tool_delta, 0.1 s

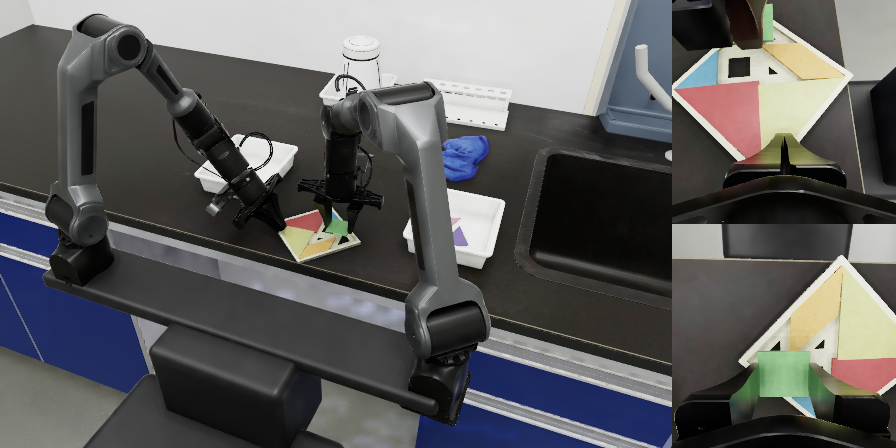R 7 690 874, -2 100 -2, -94 -1 35, 41. L -114 708 891, 55 81 -20, -39 4 -92, 0. Camera 730, 0 62 78, 100 0 0

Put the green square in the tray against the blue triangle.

R492509487500497499496 L496499502500498500500
